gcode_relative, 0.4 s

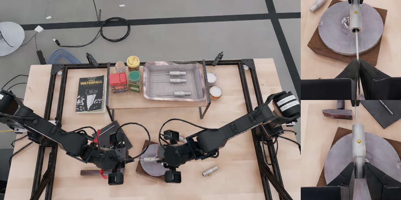R -115 -9 105, 2 61 -80, 100 -3 0, 12. L -114 103 99, 1 -70 -72, -100 -1 -1, 2. Camera -296 31 1046, 42 -1 -91, -3 -100 0

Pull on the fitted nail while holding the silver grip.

T1 G91 G1 X0.8 Y-0.3 Z-0.1 A0.0 B0.0 C0.0 S0.0
T2 G91 G1 X-0.1 Y-6.7 Z0.7 A-0.1 B0.1 C0.1 S0.0
